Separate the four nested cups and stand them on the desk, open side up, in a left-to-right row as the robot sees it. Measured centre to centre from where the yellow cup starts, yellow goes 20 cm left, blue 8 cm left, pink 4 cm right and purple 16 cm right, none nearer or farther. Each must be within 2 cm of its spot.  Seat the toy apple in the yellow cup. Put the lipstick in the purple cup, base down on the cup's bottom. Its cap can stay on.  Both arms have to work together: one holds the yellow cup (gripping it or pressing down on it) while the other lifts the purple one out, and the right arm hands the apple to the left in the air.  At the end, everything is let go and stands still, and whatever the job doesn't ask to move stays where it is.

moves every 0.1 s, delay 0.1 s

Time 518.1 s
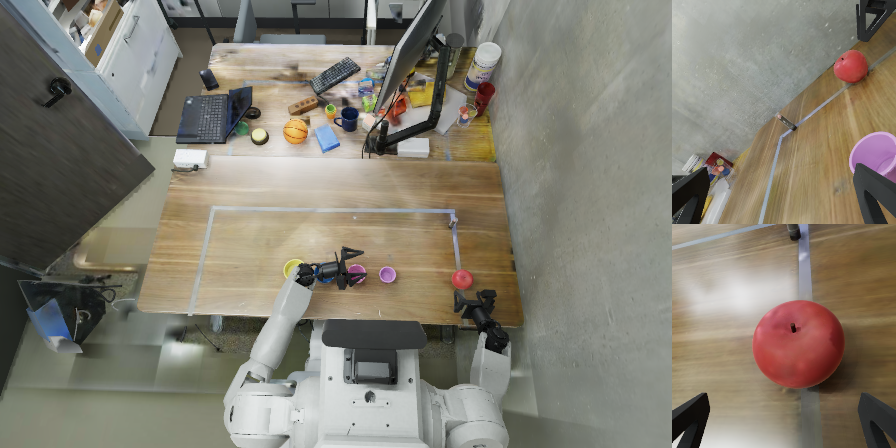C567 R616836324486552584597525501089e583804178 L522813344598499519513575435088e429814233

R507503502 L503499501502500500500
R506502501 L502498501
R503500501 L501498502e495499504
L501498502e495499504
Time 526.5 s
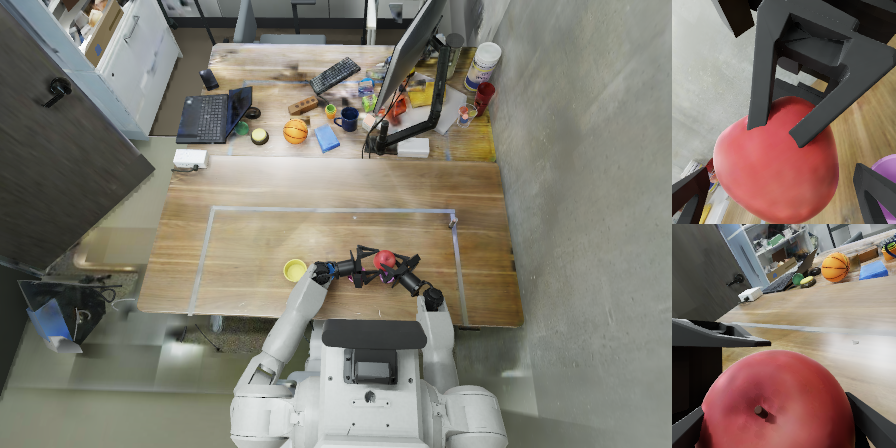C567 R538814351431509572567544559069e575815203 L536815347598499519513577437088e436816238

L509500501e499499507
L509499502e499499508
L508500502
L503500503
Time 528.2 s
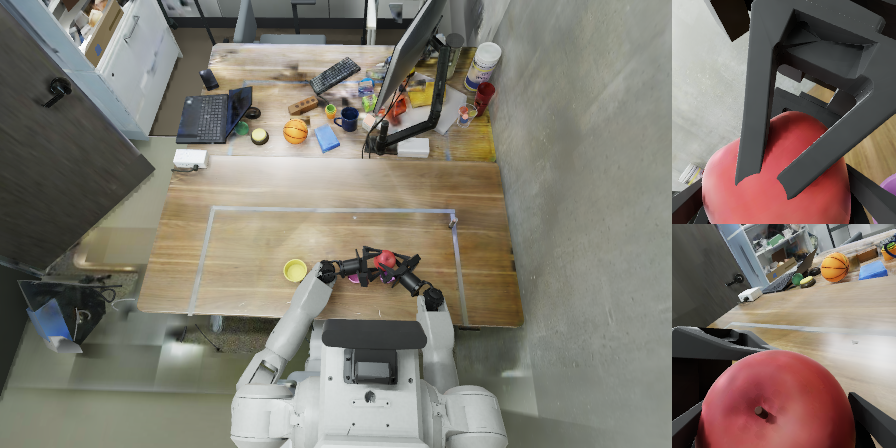C567 R538814351431509572568544559081e575815203 L541815348598499519513577437071e437816241

hold
hold
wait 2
R505500495
R510499490
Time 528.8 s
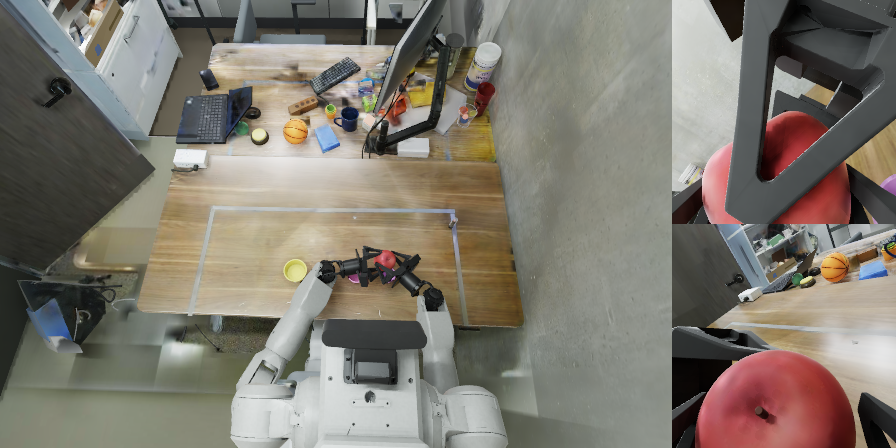C567 R538814351431509572567544559089e575815203 L541815348598499519513577437071e437816241

R517498481
R525500476
R529502477 L493500500497500500490
R528503481499501498500 L486500499495499500490
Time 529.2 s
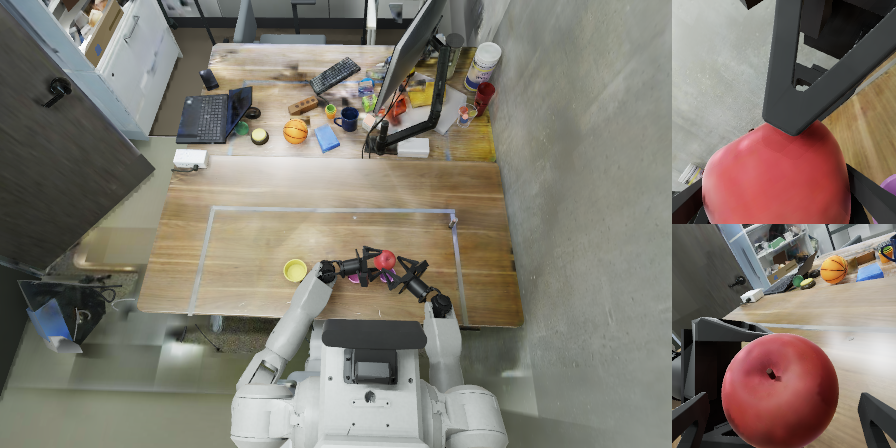C567 R545812344431508572567544560089e578813197 L541815348598499519513576437071e436816241

R528506498498503496500 L474501499492498500490
R527507511498505494500 L464502500490497501490e469492492
R527507520499505493500 L461504500490497502490e467491492
R527507523499505493500 L461504499490497502490
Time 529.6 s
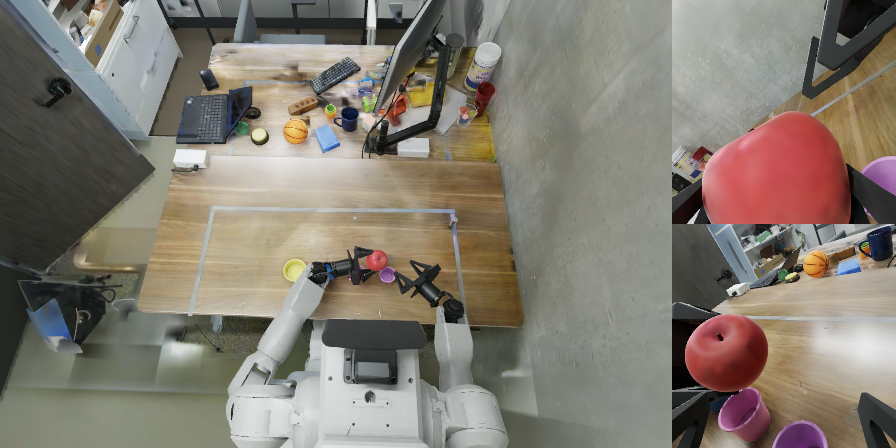C567 R556814343435514575572541556089e582812194 L531815348598501521515568428071e430814238

R528509524499506493500 L462504499490496501490
R528508524499506493500 L465505496489497501490
R526508522499506494500 L464506496489498502490
R527509523499506493500 L463504498490498502490
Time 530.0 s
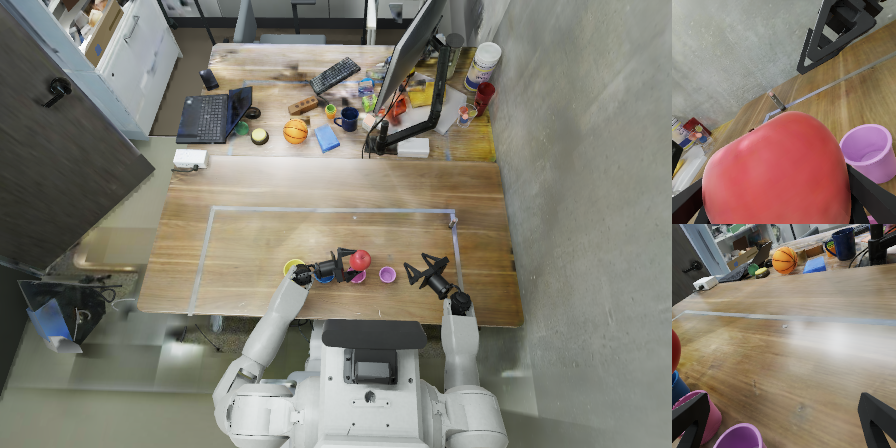C567 R567818352443521579580535549089e585813201 L517816348597506525518556419071e420811235

R528509523498506493500 L463504499490497502490
R528508523498505493500 L464505498489497501490
R529507523499506493466 L465507497489497501490
R528508523499506493466 L464508497489497501490
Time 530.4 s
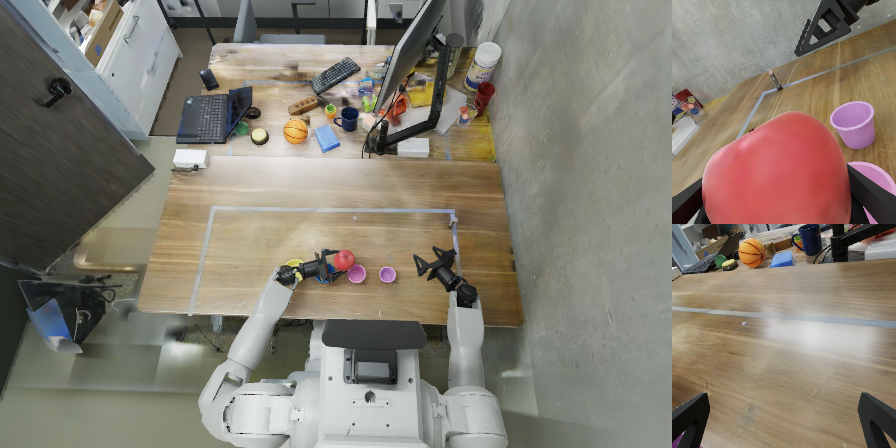C567 R576821359451527583586529542089e588814207 L504817348596511528520546413071e412808232

R527508523499506493480 L464508497490497501490
R528508523499506493500 L464508498490498502490
R528507524499506493500 L465509498489498502490
R529507523498506493500 L464509499489497501490
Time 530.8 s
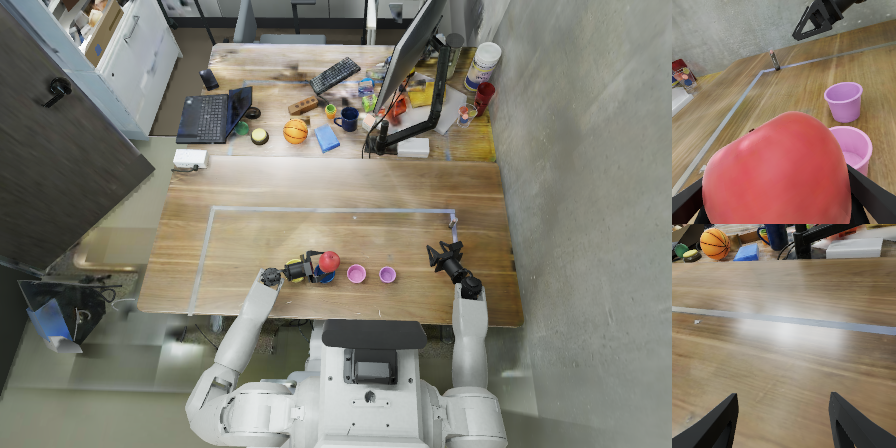C567 R589825369462534586592520533054e592815215 L489819348594517529523531408071e404803229

R529507523498505494500 L463510499490497501490
R529507523499506493500 L464512497489497502490
R530507524499506493500 L465512497489497502490
R525506521499505494500 L467510498490498501490
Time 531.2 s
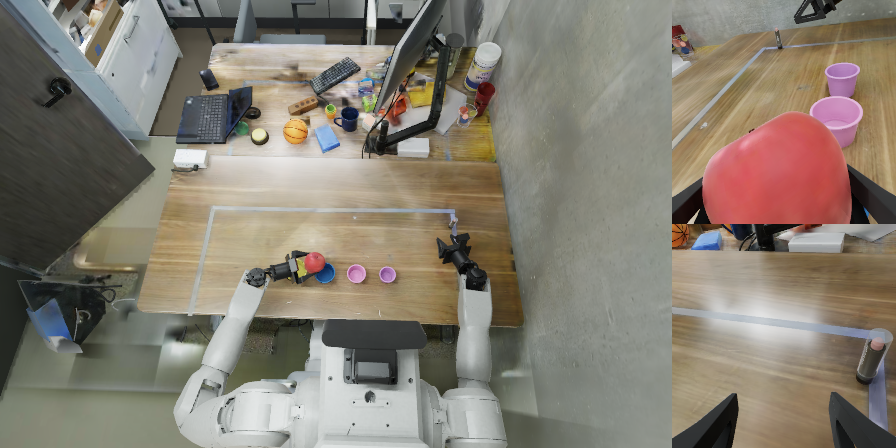C567 R600829377473539588596512525054e595815223 L475823348593522530527517405071e398799227

R517503515499503496500 L478507499494499501490
R514502512500503497500 L482506500495498501490
R514504511500503496500 L483505499495498500490
R514505510499503496500 L483505499495499500490
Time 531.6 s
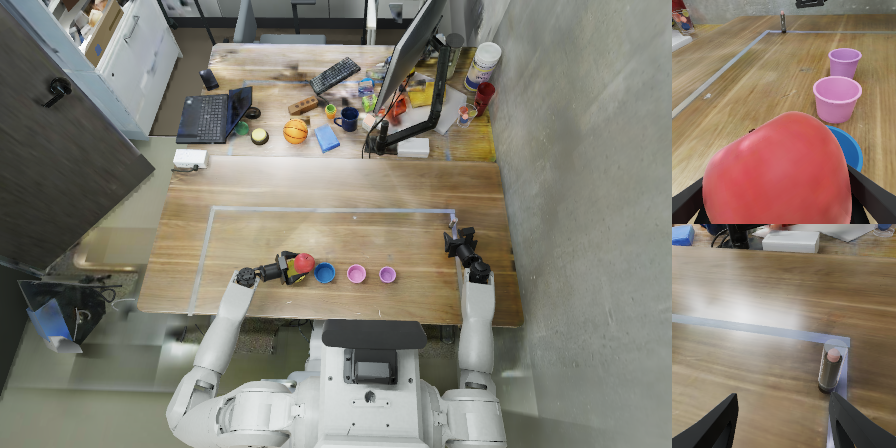C567 R607830382479541589598507520054e597814228 L467826348592526531529509405071e394797226

R512502509499503497500 L485506499496499501490
R509501508 L489503500497499501490
R506502506500501499500 L491502500497499500490
R506503505500501498500 L491502500
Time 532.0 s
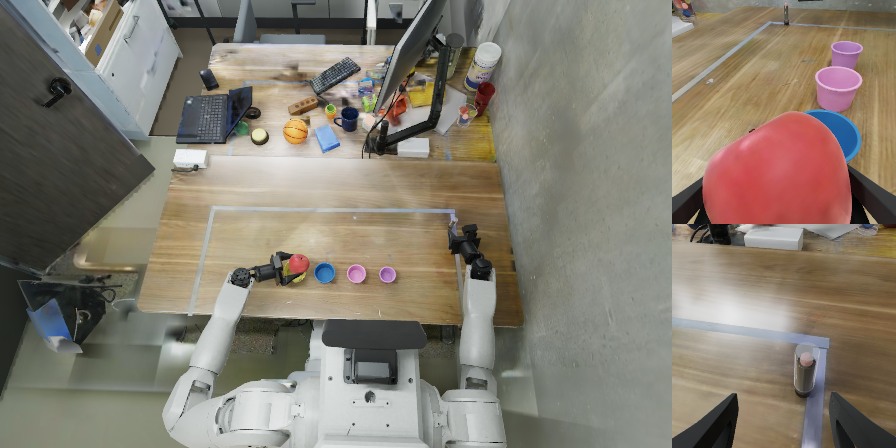C567 R612831386484543589599504516054e598814231 L462827348591528531531504405071e392795226

R506502505 L490503500497500501490
R506501506500501498500 L491503499497500501490
R507501506 L491501500
R504500504 L494500501
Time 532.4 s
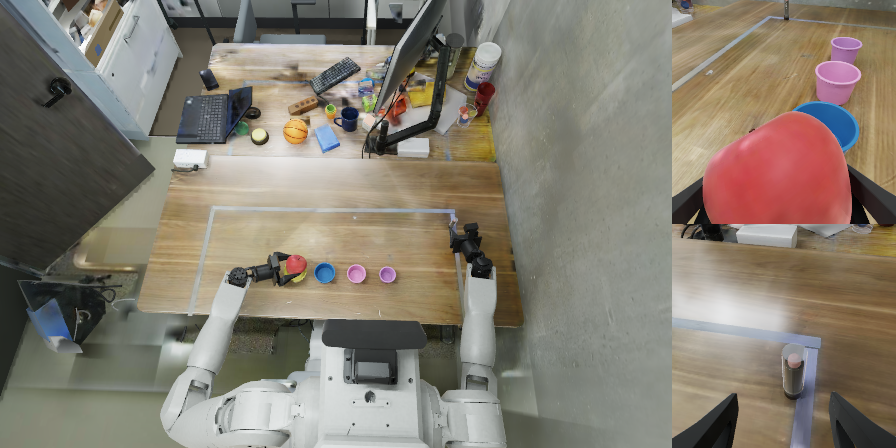C567 R615832387486544589599502515054e598814233 L459828348591529530531501405071e391794226

R502500502 L497501500
hold
hold
R500504507500501499500 L499504500
R499507513 L498509500
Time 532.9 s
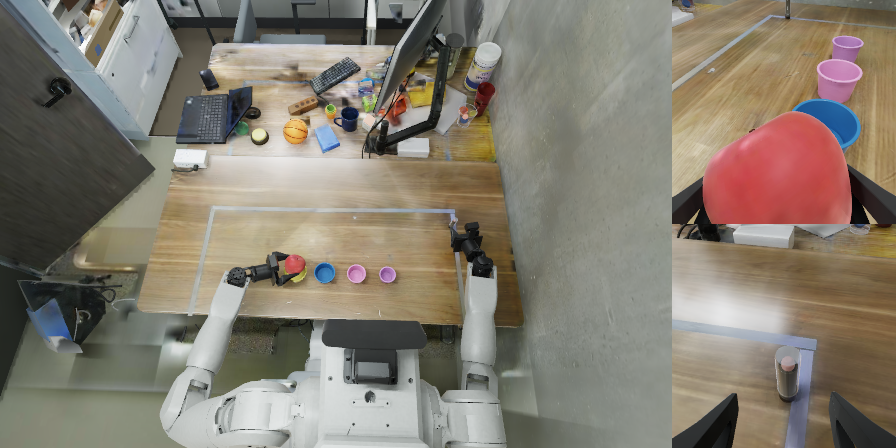C567 R616833388487544589599501514054e598814235 L458829348591530530531500405071e391794226

R497510521 L498516500
R497510525 L500522499
R498508523 L502518500
R497506518 L502512501
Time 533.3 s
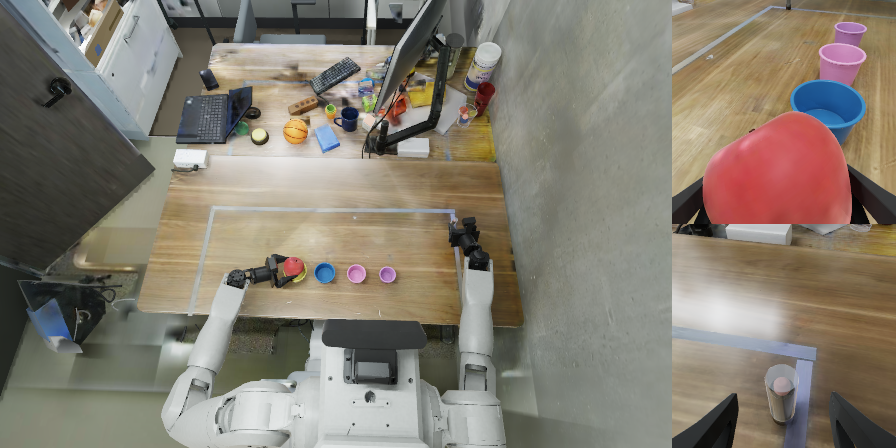C567 R615837396488544589599500514054e598813241 L456836347590530530531500405071e392795226

R499503510500501500460 L501505502500499500519
R499502503499501500460 L501500503500499500519
R499501500499501500473 L501499502500500500514
R500501499500500500493 L501499502
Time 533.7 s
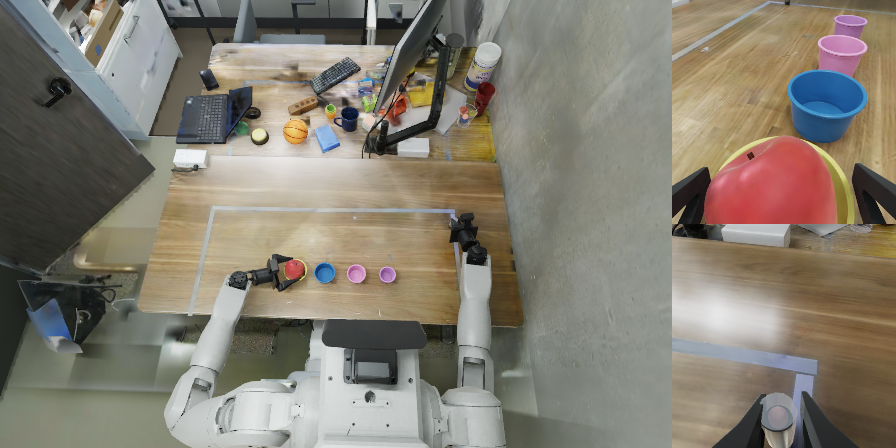C567 R615838400488544589599500513020e597813245 L457838347591530530531499405087e393796226

R499501500500500500494 L501499502
R499501500500500500493
hold
R499495499500500500504 L497495499
R498489498 L494490498
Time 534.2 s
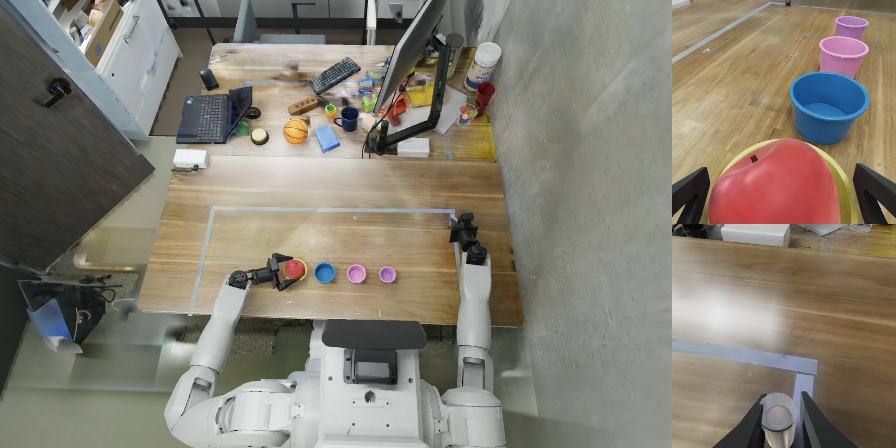C567 R615838400488544589599500513020e597813245 L457838347591530530532499405088e393796226

R496477497500500500490 L488481496
R496469496 L484476493
R497472497501500500504 L483472492
R500480498 L485473492
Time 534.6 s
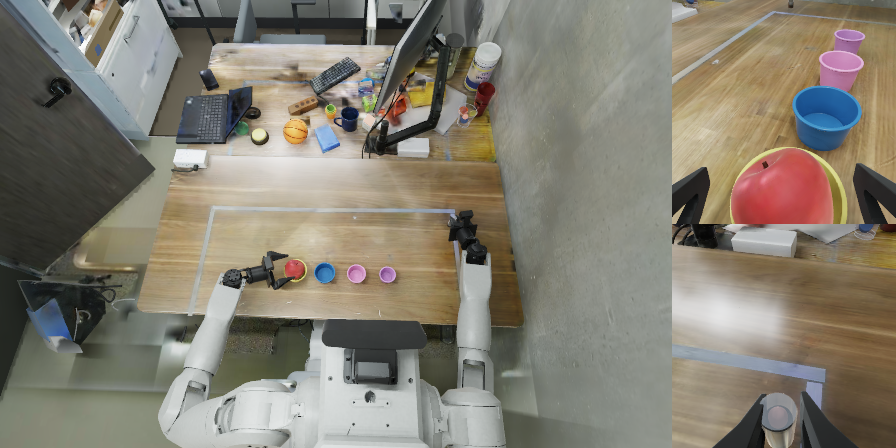C567 R612829398487545589599500514020e597813244 L453829347590530531532500405088e390793225

R500492499 L492483494
L494487494
L494486494
L494486494
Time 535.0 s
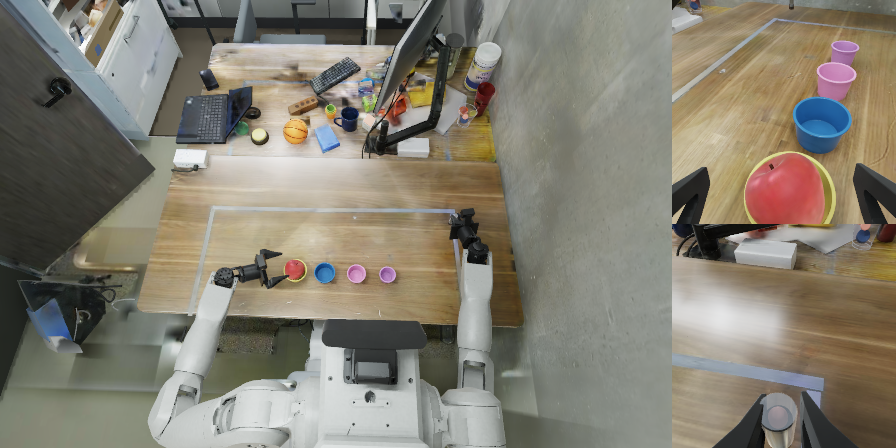C567 R611826398488544589599500514020e597813244 L449821346590530531532500405088e385789223

L493487497
L495490497
L497492496
L498496497
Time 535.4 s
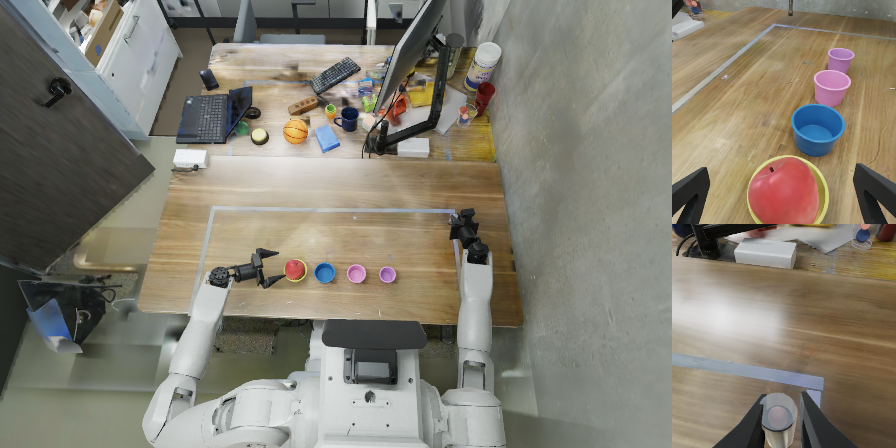C567 R611826398488544589599500514020e597813244 L447816345590530531532500405088e383787222

L498496498
L497495498
L496493498
L496493497
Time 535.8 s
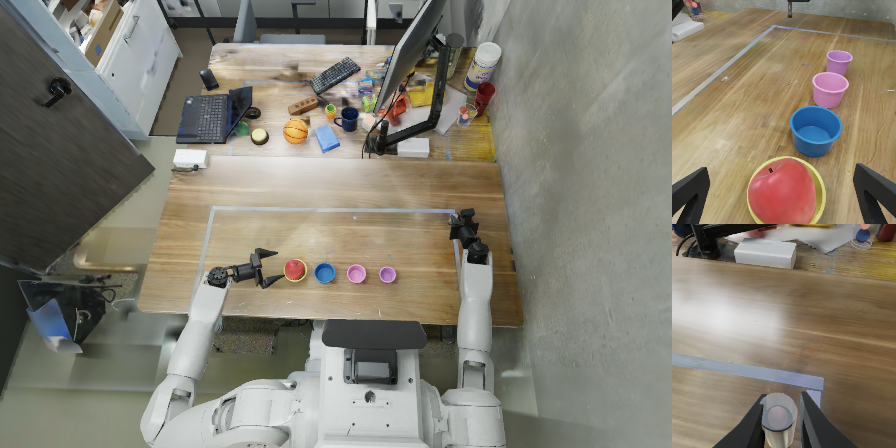C567 R611826398488544589599500514020e597813244 L446815345590530531532500405088e383786221

L498496498
L499499498
hold
hold
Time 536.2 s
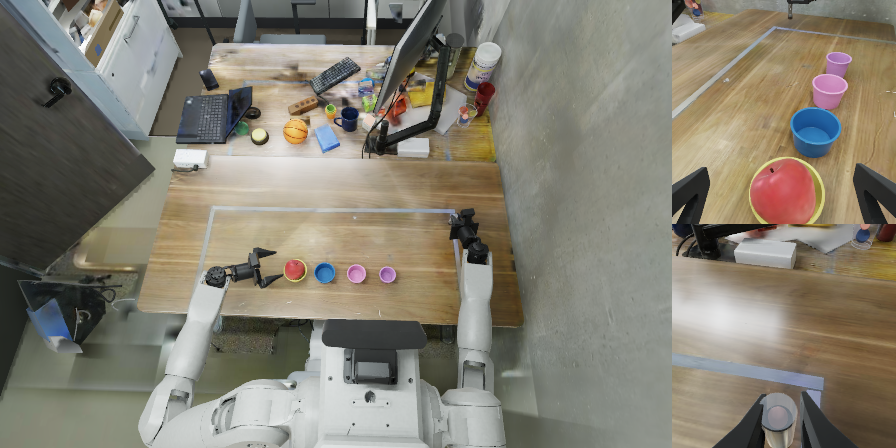C567 R611826398488544589599500514020e597813244 L445813344590530531532500405088e382785221

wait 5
R494499494500498500500
R488498489500496500500
R480497482500494500490
R474496478500492500490
R469496475500491500504
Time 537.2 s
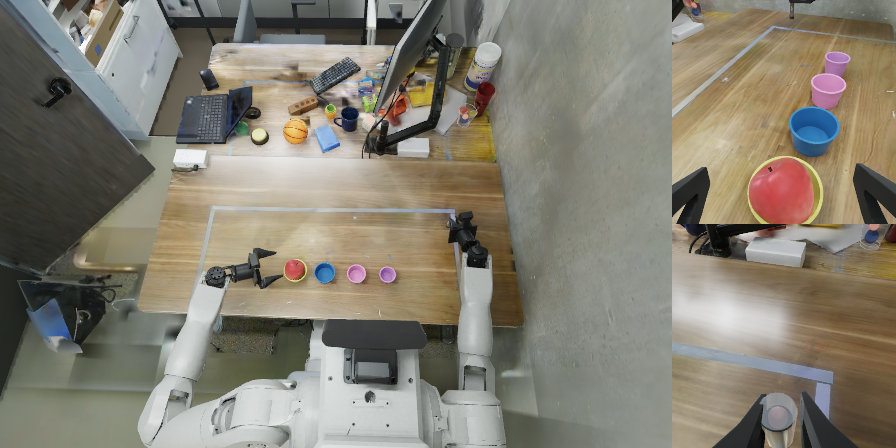C567 R609825395485544589599500517020e598813240 L445813344590530530532500405088e382785221

R470497474499491500500
R472496475500491500500
R473495476500491499490
R472495476500491499490
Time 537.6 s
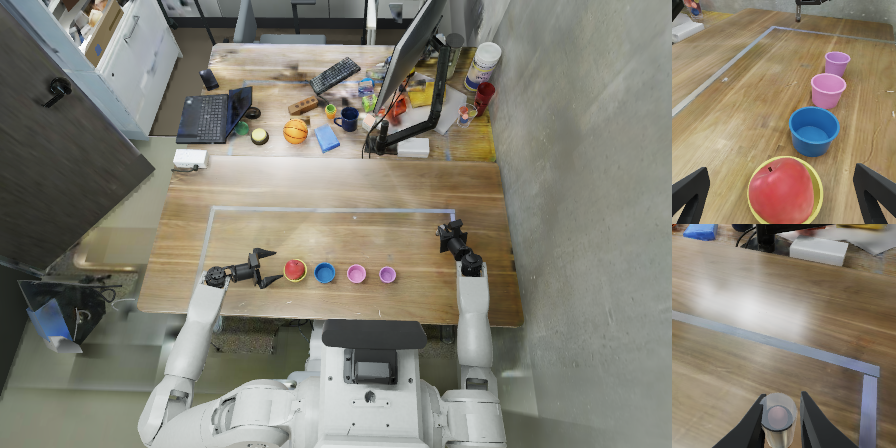C567 R596823385474544586596500529020e599814232 L445813344590530530532500405088e382785221

R471496475500491500504
R472497475500491500500
R472498475500491500500
R471497475500491500490
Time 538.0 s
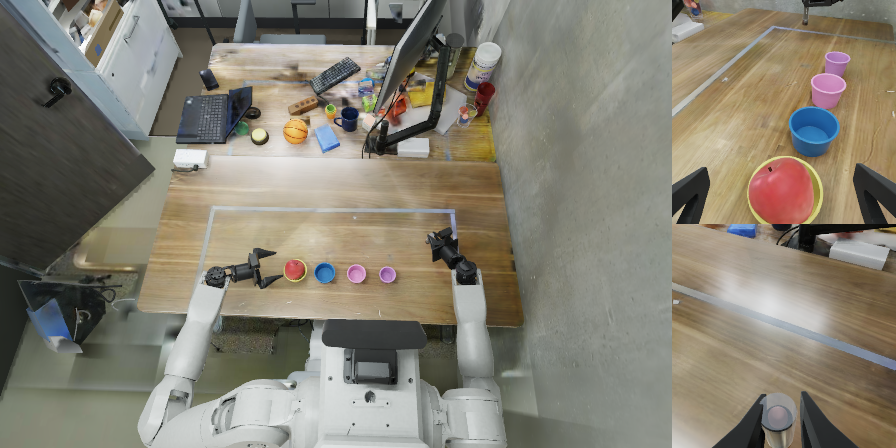C567 R583822375463544581591500542020e601813223 L445813344590530530532500405088e382785221

R472497475500491500490
R471497475500491499504
R472498475501491499500
R471498475501491500500
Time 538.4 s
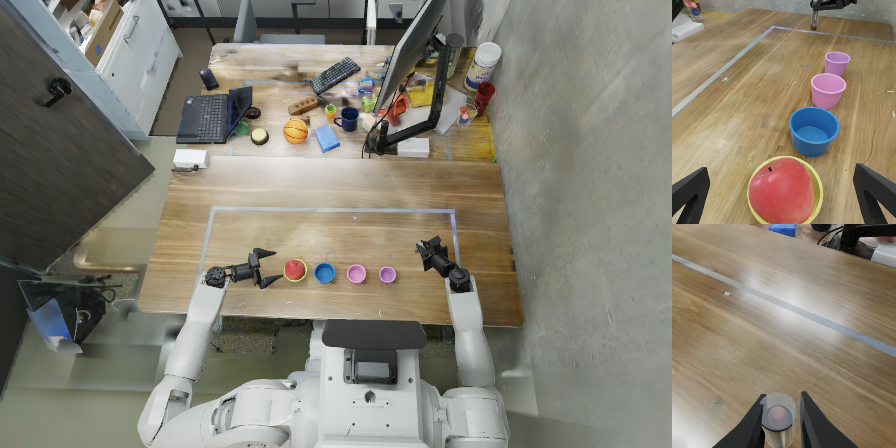C567 R571820366453544576585500552020e603811217 L445813344590530530532500405088e382785221

R472499475500491500490
R472500475500491500490
R472499476500491499504
R473499476500491499500
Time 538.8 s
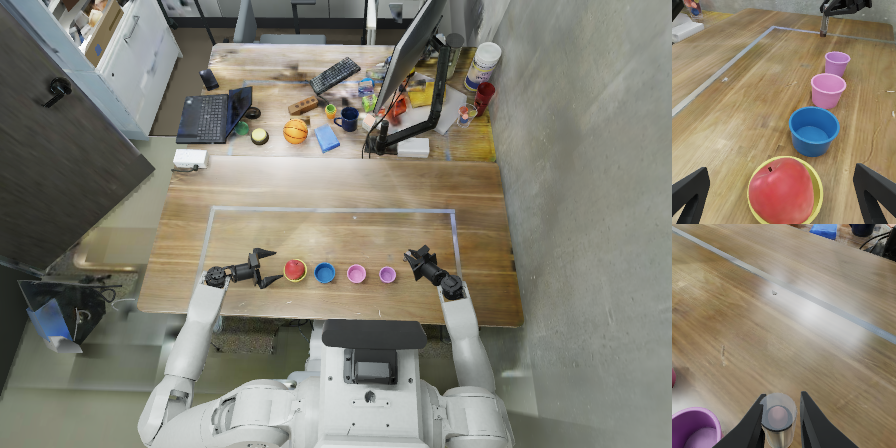C567 R559820357444544570578500562020e605810212 L445813344590530530532500405088e382785221

R472498475500491500500
R473502476501492500490
R473506476500492500490
R481520483500494500504
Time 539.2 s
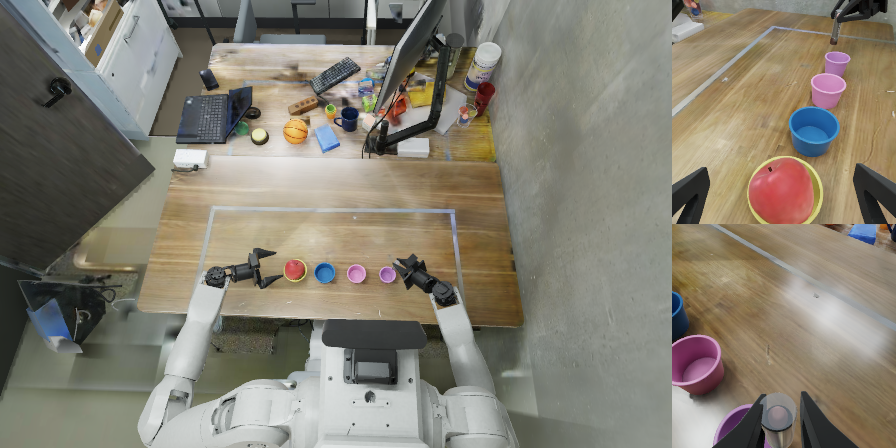C567 R548821348436544563571500571020e607809208 L445813344590530530532500405088e382785221

R491529492500496500500
R499535497
R501534499
R500523500501500500490
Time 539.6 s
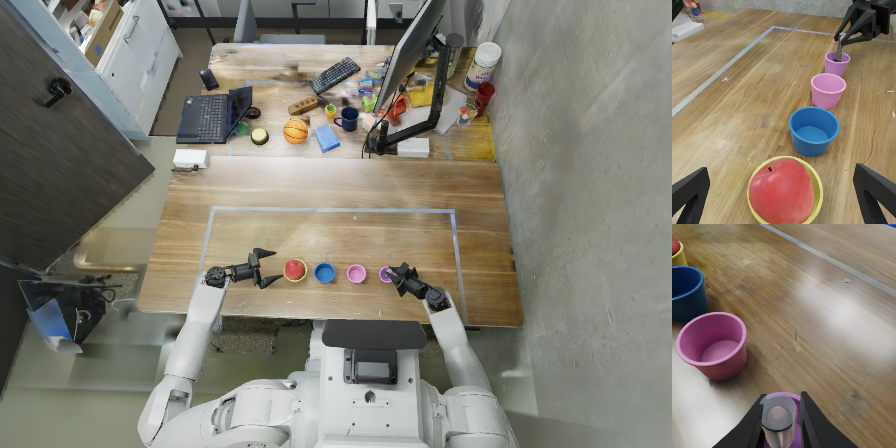C567 R543830344433544560567500575020e606808206 L445813344590530530532500405088e382785221

R499515500
R498506499500500500521
R499502500500500500521
R500501500500500500515
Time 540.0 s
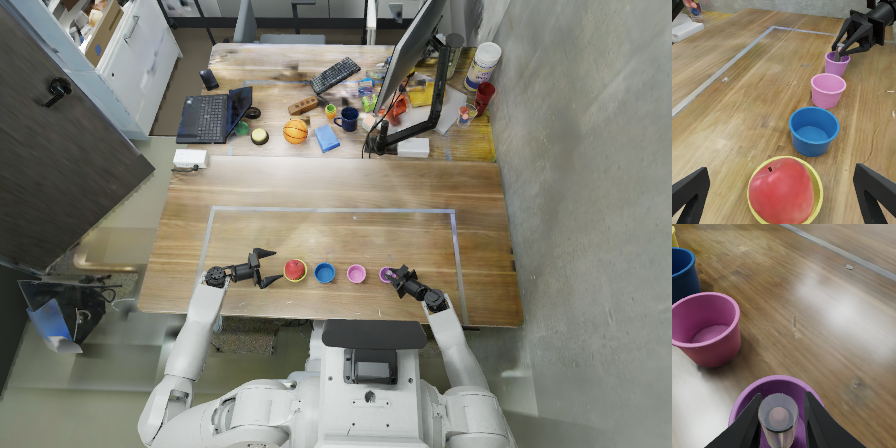C567 R544837344433544560567500574025e605809206 L445813344590530530532500405088e382785221

hold
hold
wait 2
R501493498
R504487497
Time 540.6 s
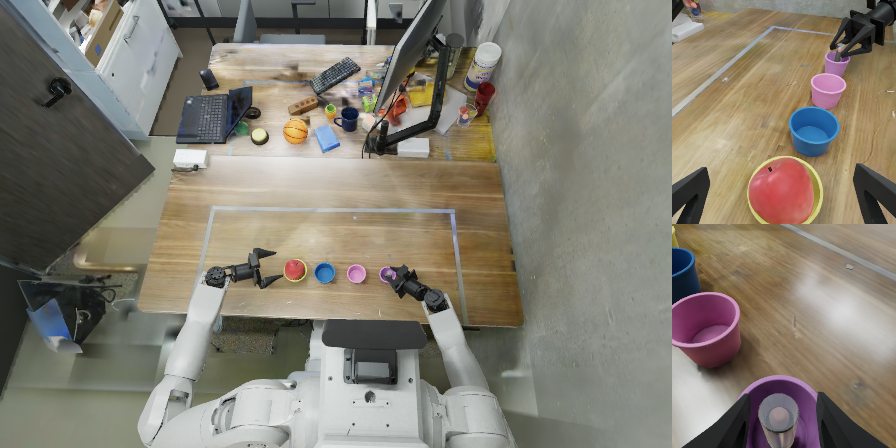C567 R544837344433544560567500574039e605808205 L445813344590530530532500405088e382785221

R506476493500500500540
R510468492500500500540
R511460490500499500536
R511457490500499499517
